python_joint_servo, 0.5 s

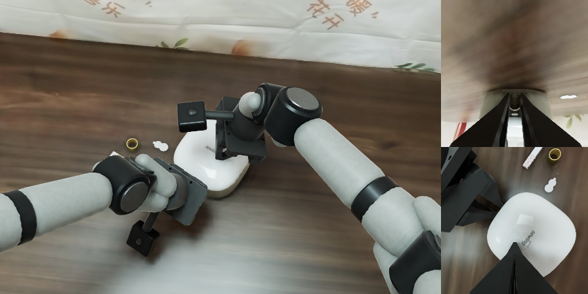R joints -41 4 -50 -65 -17 26 -73, 488 75 73, -19 37 -91, 97 20 -13, 0. L joints -50 42 -80 -90 -104 -26 -16, 438 124 28, 40 -22 -89, 48 88 -1, 14. Camera 21 21 1118, 42 5 -91, 12 -99 0
right.servo_j([-0.722, 0.078, -0.880, -1.135, -0.299, 0.462, -1.278])
right.gripper.move(0.000)
left.servo_j([-0.878, 0.741, -1.405, -1.563, -1.814, -0.450, -0.288])
left.gripper.move(0.014)

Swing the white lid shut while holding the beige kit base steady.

right.servo_j([-0.702, 0.081, -0.894, -1.137, -0.299, 0.460, -1.271])
left.servo_j([-0.882, 0.750, -1.410, -1.576, -1.811, -0.454, -0.299])
left.gripper.move(0.031)
